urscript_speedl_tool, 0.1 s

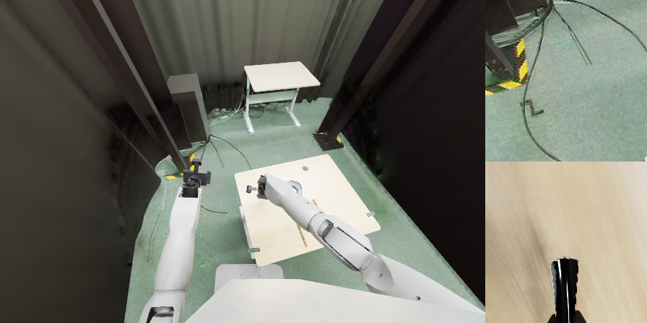R 134 949 387, 2 100 1, 12 -1 99, 8. L -234 725 432, -9 61 79, 99 15 0, 90. Base. Camera 999, 0 82 57, 100 -1 0

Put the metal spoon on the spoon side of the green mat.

speedl(in_tool([0.011, -0.012, 0.031, 0.00, 0.00, 0.00]), a=5) # right
rq_move(255) # right
speedl(in_tool([0.000, 0.000, 0.000, 0.00, 0.00, 0.00]), a=5) # left
rq_move(2) # left
set_base([0.000, 0.000, 0.00])
